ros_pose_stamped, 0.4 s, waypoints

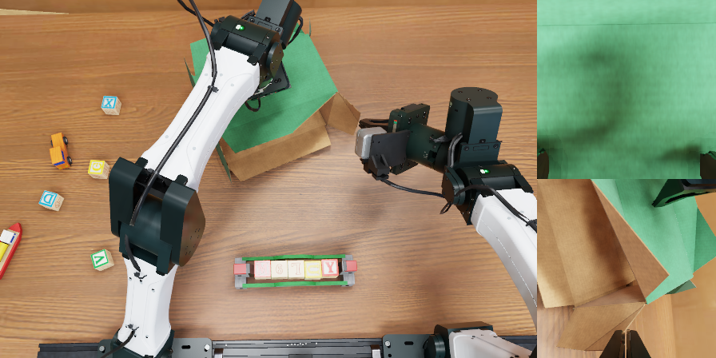R 367 -122 202, 58 65 -49, 67 -4 74, 0. L 464 76 165, 35 12 -93, 35 -94 1, 76. Camera 37 37 882, 33 1 -94, -2 -100 -1
right_pose: {position: {x: 0.3669, y: -0.1223, z: 0.2016}, orientation: {x: 0.518, y: 0.691, z: 0.502, w: 0.047}}
right_gripper: {position: 0.0000}
left_pose: {position: {x: 0.4643, y: 0.0759, z: 0.1647}, orientation: {x: -0.966, y: -0.174, z: -0.187, w: 0.030}}
left_gripper: {position: 0.0765}

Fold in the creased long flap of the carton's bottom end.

right_pose: {position: {x: 0.3688, y: -0.1212, z: 0.2002}, orientation: {x: 0.517, y: 0.692, z: 0.502, w: 0.045}}
left_pose: {position: {x: 0.4638, y: 0.0746, z: 0.1677}, orientation: {x: -0.966, y: -0.171, z: -0.191, w: 0.028}}
left_gripper: {position: 0.0774}
